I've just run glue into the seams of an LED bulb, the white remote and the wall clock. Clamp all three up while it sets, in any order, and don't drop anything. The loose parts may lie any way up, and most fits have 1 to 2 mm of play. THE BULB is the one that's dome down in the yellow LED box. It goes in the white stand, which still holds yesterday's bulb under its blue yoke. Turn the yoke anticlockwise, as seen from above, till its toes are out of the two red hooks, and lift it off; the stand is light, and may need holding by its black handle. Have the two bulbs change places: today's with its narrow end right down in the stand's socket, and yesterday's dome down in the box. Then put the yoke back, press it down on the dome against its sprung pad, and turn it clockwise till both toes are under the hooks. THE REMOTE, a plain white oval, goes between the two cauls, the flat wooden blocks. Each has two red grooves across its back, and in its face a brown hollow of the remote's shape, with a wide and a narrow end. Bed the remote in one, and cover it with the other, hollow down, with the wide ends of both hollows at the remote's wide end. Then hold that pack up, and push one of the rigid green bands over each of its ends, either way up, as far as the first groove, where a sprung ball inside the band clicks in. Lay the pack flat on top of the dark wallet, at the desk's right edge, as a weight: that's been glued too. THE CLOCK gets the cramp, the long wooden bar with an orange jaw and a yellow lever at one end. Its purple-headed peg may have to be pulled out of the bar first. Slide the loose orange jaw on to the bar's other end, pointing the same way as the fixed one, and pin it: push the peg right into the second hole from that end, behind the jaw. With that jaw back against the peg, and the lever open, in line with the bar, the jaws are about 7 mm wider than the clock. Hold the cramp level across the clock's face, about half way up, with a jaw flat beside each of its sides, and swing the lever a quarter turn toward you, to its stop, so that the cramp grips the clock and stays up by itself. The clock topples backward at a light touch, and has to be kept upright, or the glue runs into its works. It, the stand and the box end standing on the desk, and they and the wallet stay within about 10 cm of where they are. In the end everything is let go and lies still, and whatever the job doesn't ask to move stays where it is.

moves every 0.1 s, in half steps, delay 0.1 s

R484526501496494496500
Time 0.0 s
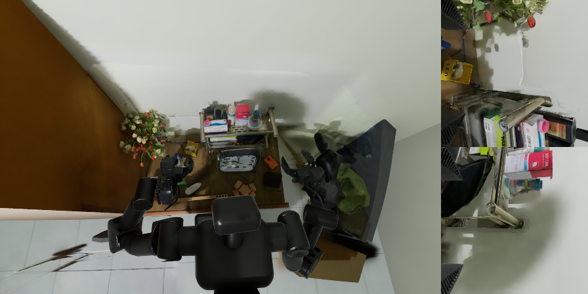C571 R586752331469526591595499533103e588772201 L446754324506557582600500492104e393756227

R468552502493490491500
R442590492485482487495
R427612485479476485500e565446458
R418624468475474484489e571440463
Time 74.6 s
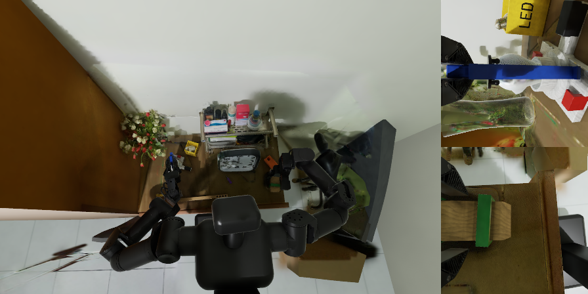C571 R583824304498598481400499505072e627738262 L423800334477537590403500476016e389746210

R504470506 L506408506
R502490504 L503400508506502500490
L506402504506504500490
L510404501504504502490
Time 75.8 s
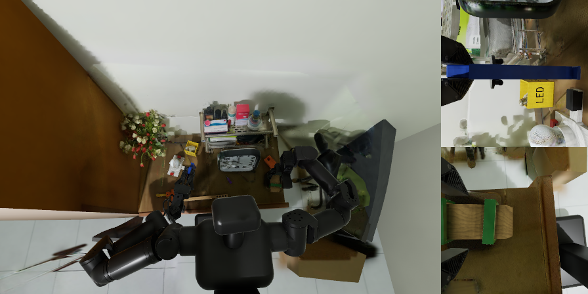C571 R583820305498598482400499505072e629736262 L462784309527536589404499529016e382727204

L632520445500552498490
L633516453502552498490
L637512465504554498490e523580512
L635502483508550497490
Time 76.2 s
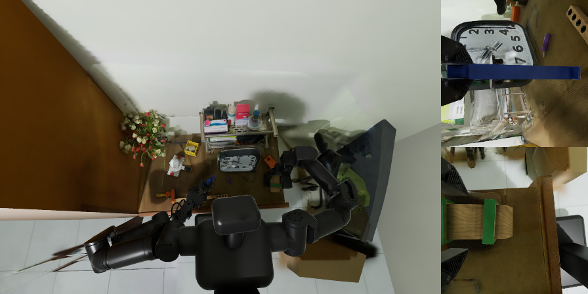C571 R583820305498598482400499505072e629736262 L490793295559540570423502564016e383734212

Re502490504 L636496499510548495490
Re502490504 L642496504508550495490
L641496514508550495490
L645496520508550495490
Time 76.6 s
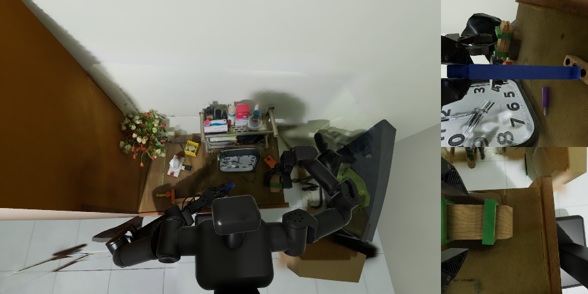C571 R583820305498598482400499505072e629735262 L518798290581540542453503588016e396756217

L634496527508546495490
L626494529508544495490e579560630
L594494530508532497490e559532612
L566492529508522499490
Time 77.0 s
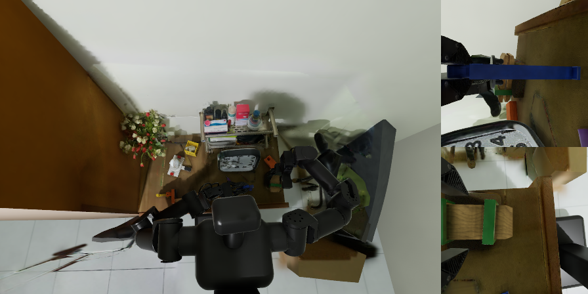C571 R583820305498598482400499505072e629735262 L541802292591538516481502598016e410771234

L535488516504512498490
L515484511
L504488506
L502490506
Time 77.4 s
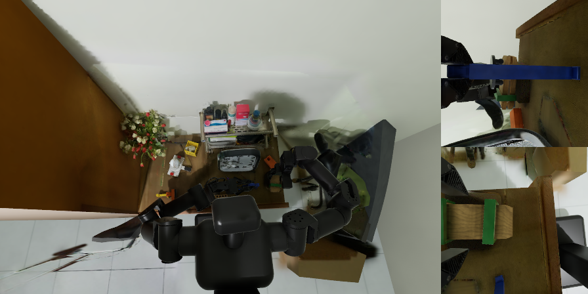C571 R583820305498598482400499505072e629735262 L545802294592538512486502599016e414772242

L502490504
L502488504
L502490504
L502494504
L500496502
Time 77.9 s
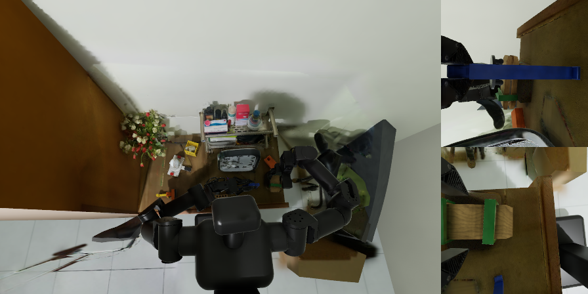C571 R583820305498598482400499505072e629735262 L546801294592537512487501599016e414772242

hold
hold
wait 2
L498514500
L496526500
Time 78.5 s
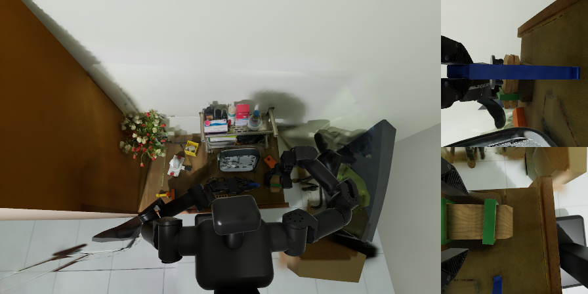C571 R583820305498598482400499505072e629735262 L546800295592536513487500599016e414772242

L496534496
L498528494498500500490
L500516496e493494508
L500510496e493494510
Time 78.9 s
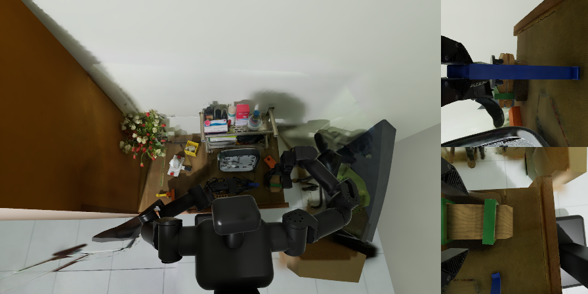C571 R583820305498598482400499505072e629735262 L545805294593535512486501599016e414772241

L498506500
L498506500
L498506500
L498506500
L498506500
L498504500
L498504500
L498504500
L498504500
L498504500
L498504500
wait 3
L498502500500500500526
L498502500500500500526
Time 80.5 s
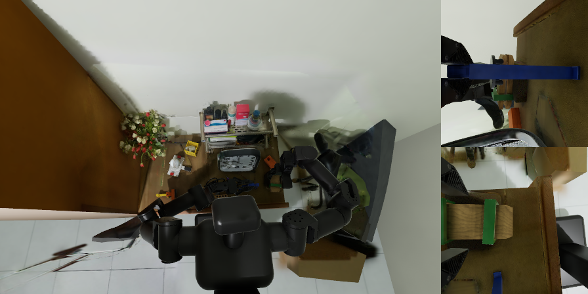C571 R583820305498598482400499505072e629735262 L545805294592536512486501599018e413772242

L502498500500500500522
L508488499502502496509
L506488498
L502494500
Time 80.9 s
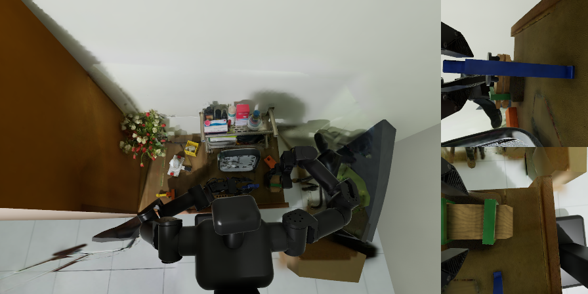C571 R583820305498598482400499505072e629735262 L545806294593536512487501599041e413772242

hold
hold
hold
hold
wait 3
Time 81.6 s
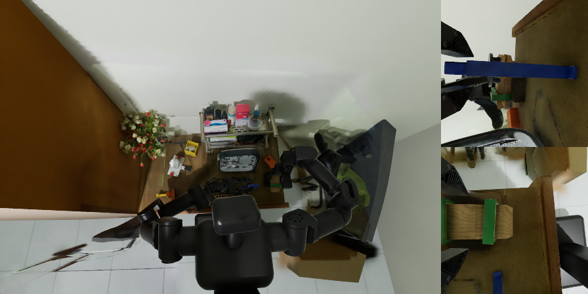C571 R583820305498598482400499505072e629735262 L545806294593536512487501599041e413772242

hold
hold
hold
hold
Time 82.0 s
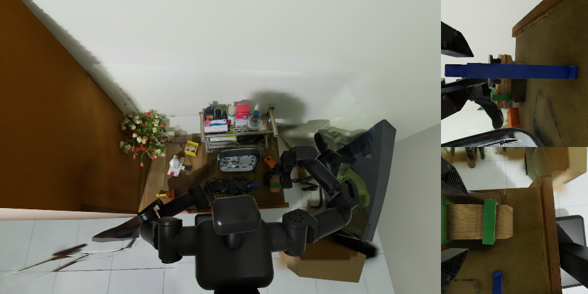C571 R583820305498598482400499505072e629735262 L545806294593536512487501599041e413772242

hold
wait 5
L474490496
L450480493
L428472493490496495500
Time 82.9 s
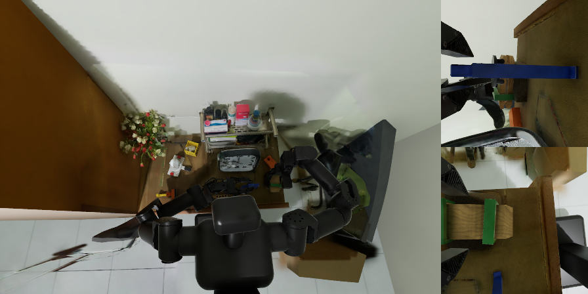C571 R583820305498598482400499505072e629735262 L541803294593535512487500599041e409769240

L422464493479494487500
L429462505464490473500
L441462512452486465500
L441472520449482460500
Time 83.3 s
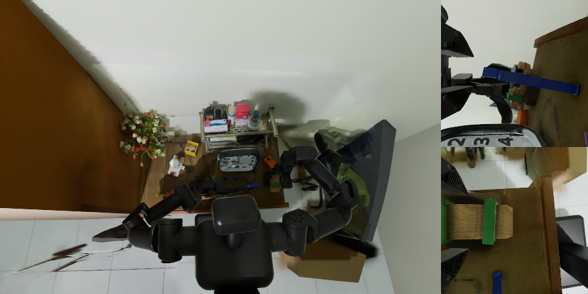C571 R583820305498598482400499505072e629735262 L528792294598519511484528595041e400763234

L437474520447482460500
L428482523447480460507e476476466
L422482525449480460507e476474468
L416492522447480460511
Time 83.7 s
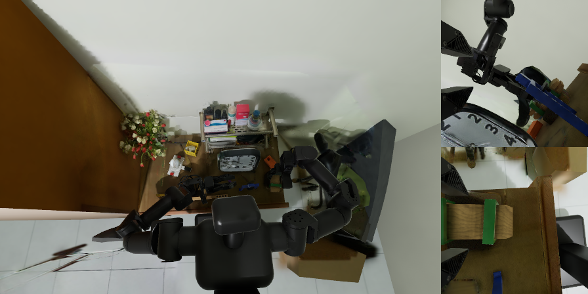C571 R583820305498598482400499505072e629735262 L514784299597492522489566574046e396759227

L414492524449478460508
L410498526449476460510
L406500526449476460507
L406506526451476461509
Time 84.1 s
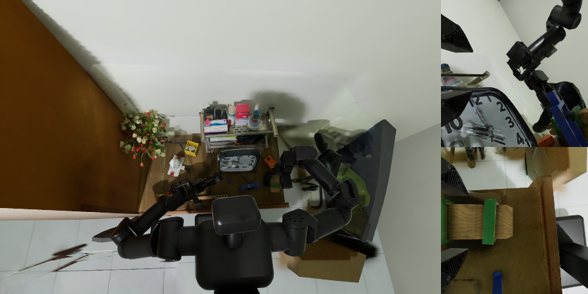C571 R583820305498598482400499505072e629735262 L495780306586474544504590544057e393755220

L406510524451476461507
L404514524451476459509
L404516524451476459507
L404522526451474459510
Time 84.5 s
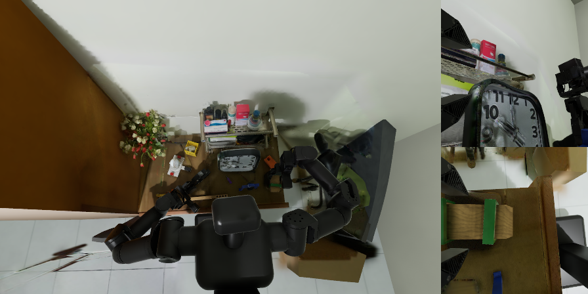C571 R583820305498598482400499505072e629735262 L475781313566470569530595513066e390749216

L406524524451474459507
L408530522453476459510e480466497
L410532522453476459507e480466503
L414538522453474459508
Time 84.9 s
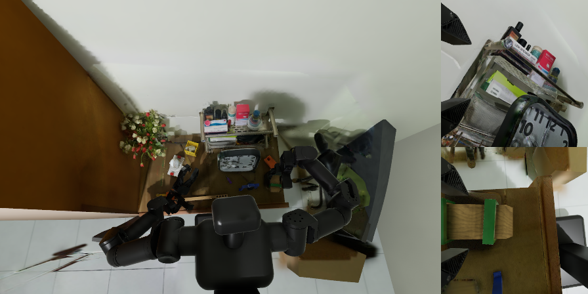C571 R583820305498598482400499505072e629735262 L454786320541480589559580491077e387744214

L419540519455474457505
L425544517457474455505
L429548519457474455500
L437554518459474453500
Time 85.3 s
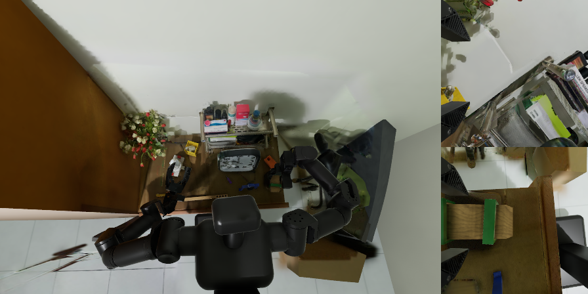C571 R583820305498598482400499505072e629735262 L437795325517502598585551484082e385740213

L443556514461472453500
L453558511463472453500
L463558510467476456500
L475546508476482466500
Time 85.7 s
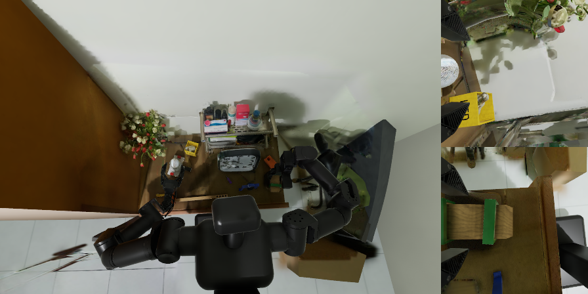C571 R583820305498598482400499505072e629735262 L425808327502527596599515494083e385740213

L485532507486486477500
L494514504493492487500
hold
hold
